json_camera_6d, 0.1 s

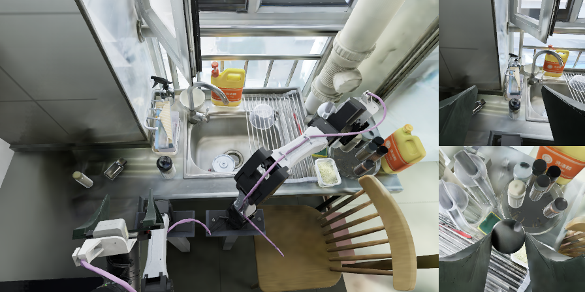R 449 -55 864, 72 -15 67, 53 74 -40, 43. L -192 108 510, -13 -94 31, 99 -11 8, 87. Camera 962, 2 -48 -88
{"right": {"position": [0.449, -0.055, 0.864], "rotation": [0.438, -0.650, -0.621, 0.532, 0.745, -0.404], "gripper": 0.043}, "left": {"position": [-0.192, 0.108, 0.510], "rotation": [0.045, -0.315, -0.948, 0.991, -0.109, 0.083], "gripper": 0.087}}

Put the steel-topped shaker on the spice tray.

{"right": {"position": [0.500, -0.048, 0.861], "rotation": [0.453, -0.602, -0.658, 0.432, 0.793, -0.429], "gripper": 0.000}, "left": {"position": [-0.191, 0.108, 0.510], "rotation": [0.045, -0.315, -0.948, 0.991, -0.109, 0.083], "gripper": 0.087}}
